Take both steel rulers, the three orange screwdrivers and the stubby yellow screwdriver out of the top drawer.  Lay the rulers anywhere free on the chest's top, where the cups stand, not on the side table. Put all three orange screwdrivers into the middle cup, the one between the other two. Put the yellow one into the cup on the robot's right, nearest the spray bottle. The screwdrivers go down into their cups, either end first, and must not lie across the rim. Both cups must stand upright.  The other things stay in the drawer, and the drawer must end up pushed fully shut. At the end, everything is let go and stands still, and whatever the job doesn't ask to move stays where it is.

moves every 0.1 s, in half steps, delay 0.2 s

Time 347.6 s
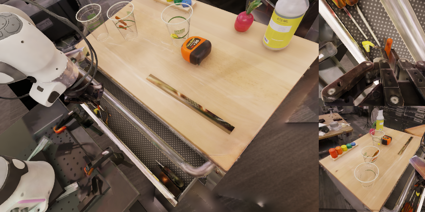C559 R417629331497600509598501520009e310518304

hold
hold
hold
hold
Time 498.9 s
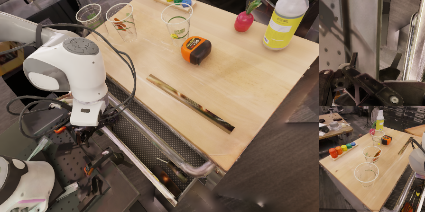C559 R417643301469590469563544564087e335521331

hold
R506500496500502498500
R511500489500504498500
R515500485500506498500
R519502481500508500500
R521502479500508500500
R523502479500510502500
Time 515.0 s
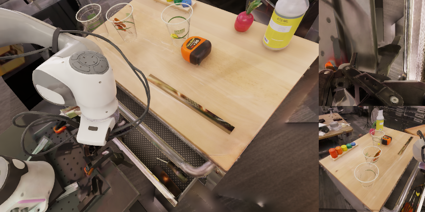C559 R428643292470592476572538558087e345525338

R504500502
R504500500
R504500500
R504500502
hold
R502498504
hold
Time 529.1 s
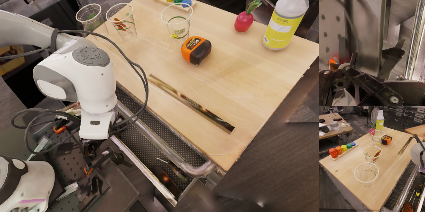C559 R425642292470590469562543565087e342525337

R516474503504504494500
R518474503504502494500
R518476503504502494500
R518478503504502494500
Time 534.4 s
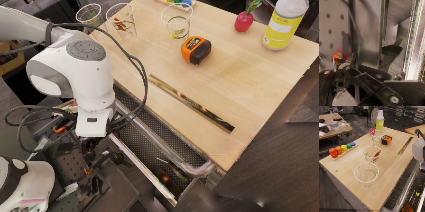C559 R426638293470591471563542566087e341523336

R527482512502504494500
R527482512502504494500
R527482512502504494500
R527482512502504494500
R527482512502504494500
R527482512502504494500
R527482512502504494500
R527482512502504494500
R527482512502504494500
R529482514502504494500
R529482516502504494500
R531482518502504494500
R531482518502504494500
R533482520502504494500
R533484522502504494500
R533484522502504494500
R533484522502504494500
R533484520502504494500
R533484520502504494500
R533484520502504494500
R533484520502504494500
R533484520502504494500
R533486520502504494500
R533486520502504494500
R531486520502504494500
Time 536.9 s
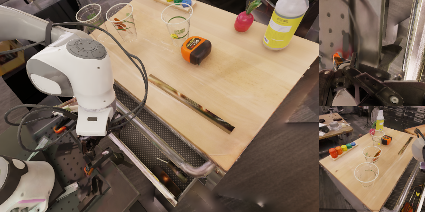C559 R427638293470591470562542566087e341523336

R524488525502504496500
R520490523
R515492521
R513492521
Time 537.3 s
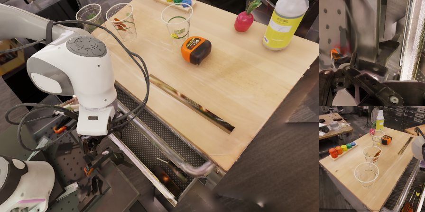C559 R429637293471591471564541565087e342523336

R513492521
R511494519502504498500
R507496520
R503498518502506498500
R499500518504508498500
R493502516504508498500
R489504517504508498500
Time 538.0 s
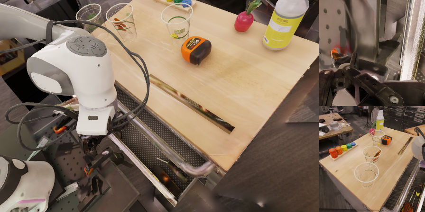C559 R429637293471591470564541564087e342523336

R487504517504508498500
R483506517506510498500
R483506519506508498500
R483506519506506500500
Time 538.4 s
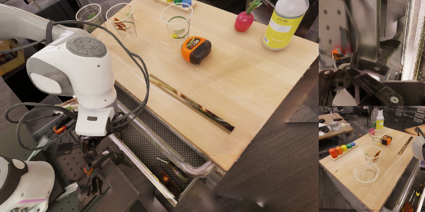C559 R429637293471591470566541563087e342523336

R485506521506504500500
R485506521506504500500
R485506521506504500500
R485506521506504500500
R485504521
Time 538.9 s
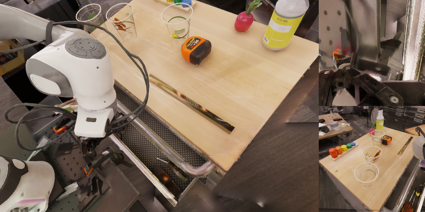C559 R429637292471591471567541562087e342523336

R487504519
R489502517
R493500510
R496500504
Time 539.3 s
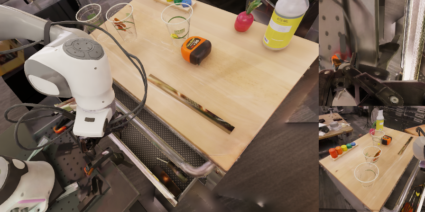C559 R428637294472592473568539562087e341523336

hold
hold
R504498500
R506498500
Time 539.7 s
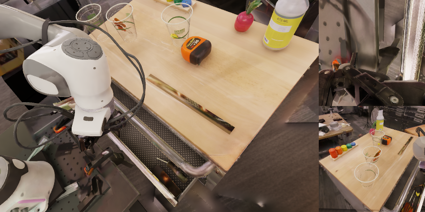C559 R426638295471592474568539562087e340522335

R506498500
R506498500
R504498500
R504500500
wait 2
R502502498500502500500
R502504498498504502500
R502506496
R500508496498506502500
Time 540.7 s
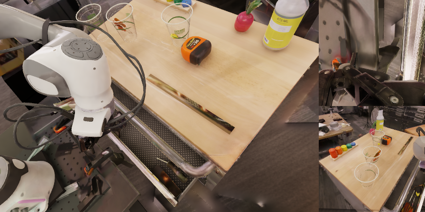C559 R427638295471592474568539562087e341522335

R500510496498506502500
R498512498496508504500
R496514498496506504500
R494514500496506504500
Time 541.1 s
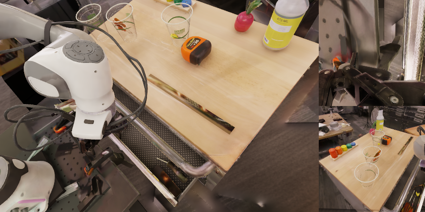C559 R427638293470592475570539560087e342522336

R494514500496506504500
R494514500496504504500
R494512502
R494512502
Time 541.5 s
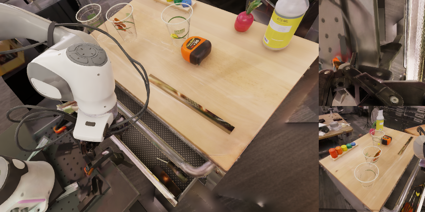C559 R428638292469592475571540557087e344522337

R494510502
R494510502
R494508504
R494508504
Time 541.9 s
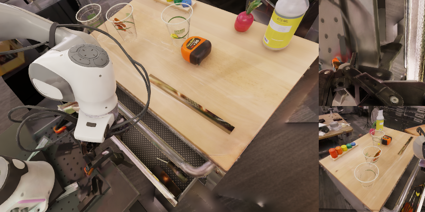C559 R428639292469592475571540557087e345522337

R494508502
R496504500
hold
hold
hold
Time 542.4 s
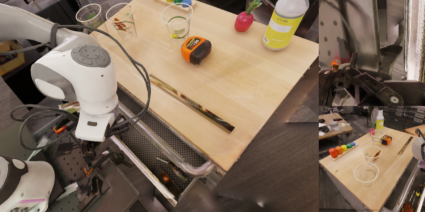C559 R427640293467591474571542557087e345522338

R504500498
R504500498
hold
hold
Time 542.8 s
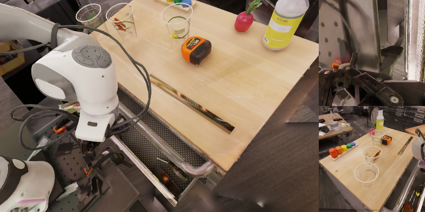C559 R427640293467591474571542556087e345523338

hold
hold
hold
hold
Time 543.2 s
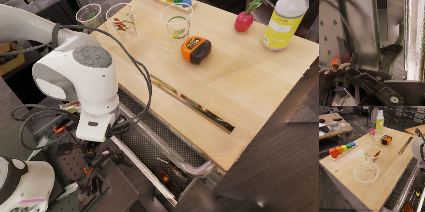C559 R427640293467591474571542556087e345524338

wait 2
R498502500
R500504500
R500506500
R500506500502498498500
R502508498
R504506496
R504506494
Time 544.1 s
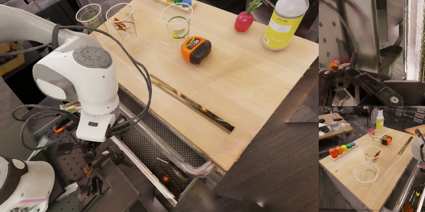C559 R427641293467591474572542556087e345524338

R506506494
R506506494500494498500
R508506493
R508504493
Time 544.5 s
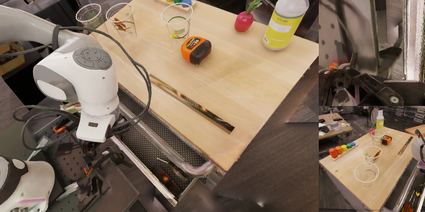C559 R426641293467591475572541556087e345524338

R508502493
R510502493
R510502493
R508502493
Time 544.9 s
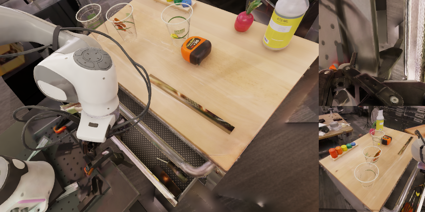C559 R426642293467591475571542556087e345524338

R506502496
R504500496
hold
hold
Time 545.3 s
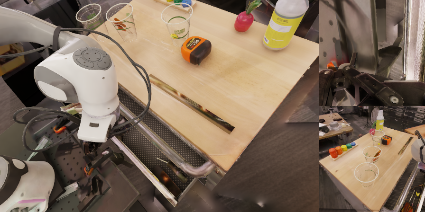C559 R427642293469591474570541558087e345525338

hold
hold
hold
hold
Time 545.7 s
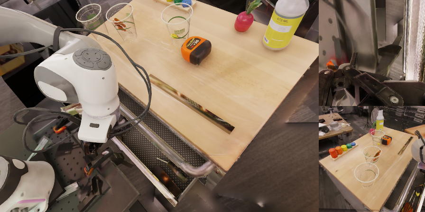C559 R428642292469591474571541558087e345525338

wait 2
R496498502
R496494500500498502500
R494492500
R494490500498496502500
R492488501
R492486501498494504500
R492486501498494504500
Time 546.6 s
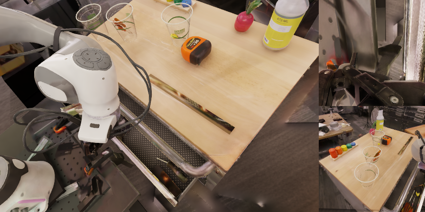C559 R428642292469591474570541559087e345525338

R492486501498496504500
R492486501
R492486503
R492486501
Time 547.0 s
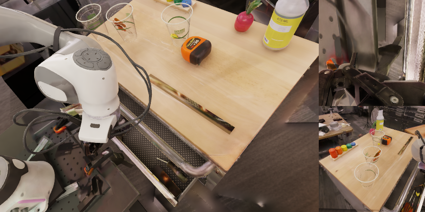C559 R428642292469591474569541560087e345525338

R492488505
R490492505
R490494505
R492498503
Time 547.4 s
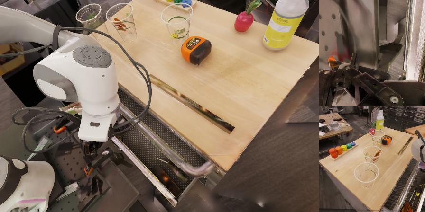C559 R428640292469591472568542560087e345524338

R494500500
hold
hold
hold
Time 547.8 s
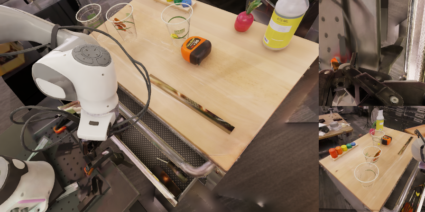C559 R427640292468591472567542560087e344524338

hold
R500500500498500500500
hold
R500498498496498502500
R500498496494498504500
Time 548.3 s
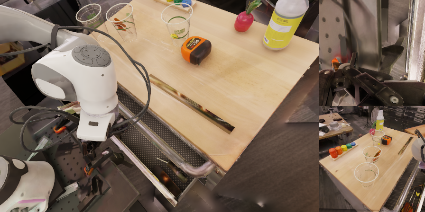C559 R426640292468591472568543560087e344524338

R500498496494498504500
R502498498494498504500
hold
hold
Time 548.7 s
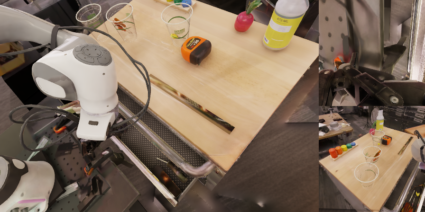C559 R426640292467590470567545560087e344524338

hold
hold
hold
hold
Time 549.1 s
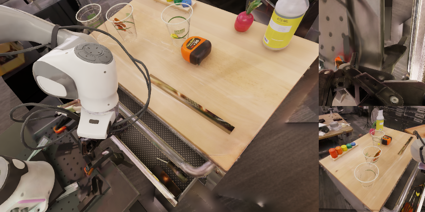C559 R426639292467589469566545560087e344524338

hold
R502502498
R502502498
R502502496
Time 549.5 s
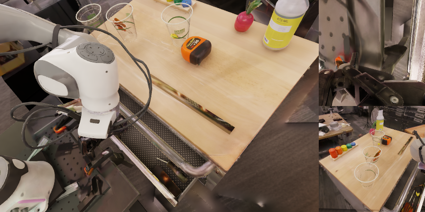C559 R426639292465589469566546559087e345524338

R502502496
R502502496
R502502496
R502502496
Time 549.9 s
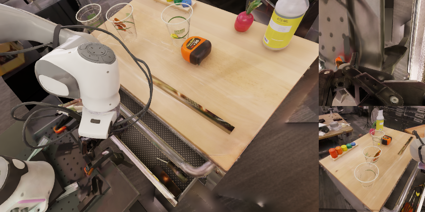C559 R426639292465589469566547559087e345524338

R502502496
R502502496
R502502496
R502504498
R502504498
R502506498
R502508498
R500508498
R500508498502498498500
R500510500
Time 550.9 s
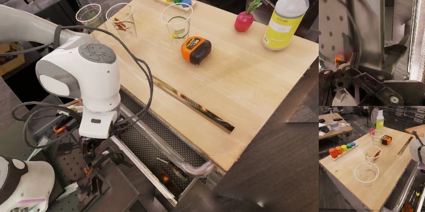C559 R426640292465588468566547559087e345525338

R500510500
R500510500
R500508500
R500508500
R500506500
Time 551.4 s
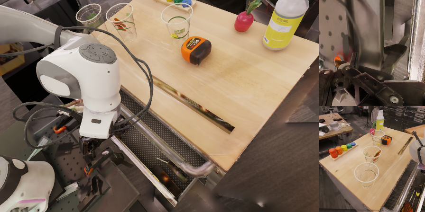C559 R426640291466588468566547559087e345525338

R500506500
R500506500
R500506500
R500506500
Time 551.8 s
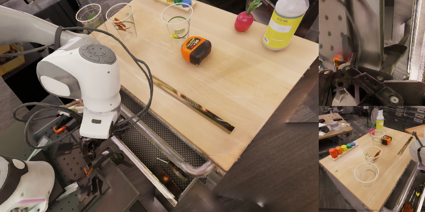C559 R426640291466588468566547559087e345525338

R500506500
R500506500
R500506500
R500506500
R500506502504500498500
R502506502506500496500
R502508504506500496500
R502508504506500496500
R502508504506500494500
R502506506506498494500
R502506506506498494500
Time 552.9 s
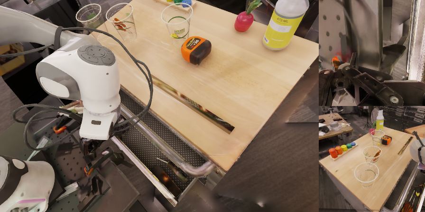C559 R427641292467589470566545560087e345525338

R503506508506498494500
R505506508506498494500
R505506510508498493500
R505506510506498494500
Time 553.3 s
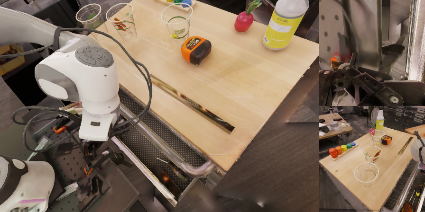C559 R427641292468590471567544560087e345525338

R505506510506498494500
R505506510504500494500
R505506510504500496500
R503502510
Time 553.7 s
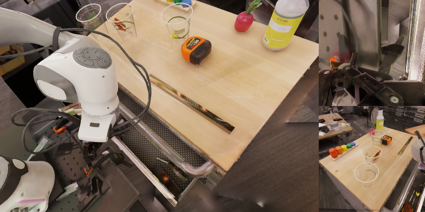C559 R427641292469591472567542561087e344526338

R503498510
R503496510
R501496508
R499494508
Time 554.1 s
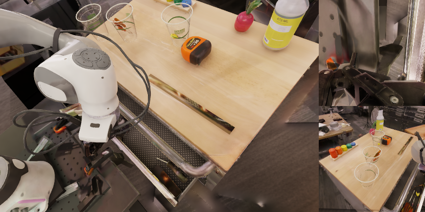C559 R427642292470591472568541561087e344526338

R498494506
R498494506
R496496504
R498496502
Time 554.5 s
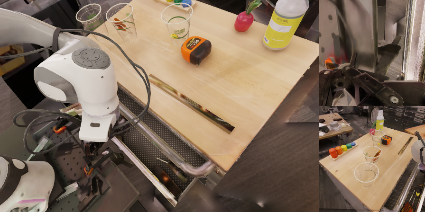C559 R428642292470591473568540561087e344525338

hold
hold
hold
hold
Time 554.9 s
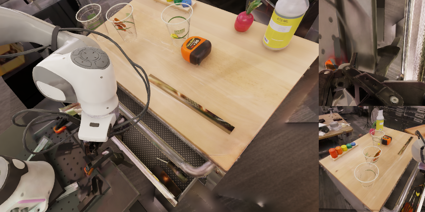C559 R427642293470592474568540561087e344524338

hold
R500496496498498498500
R500492496500496498500
R498490496
R498488496
R496490494498496502500
R493494492
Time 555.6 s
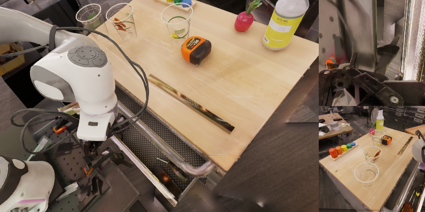C559 R428641293471592474568539562087e343524337

R494496494
R496498496
R496498496
R496500498
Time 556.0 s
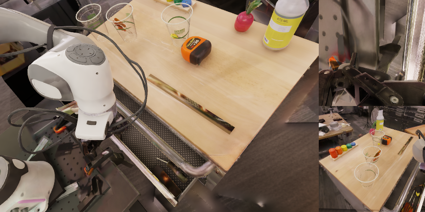C559 R427640293472592472567540563087e342523336

R496500498
hold
hold
hold
hold
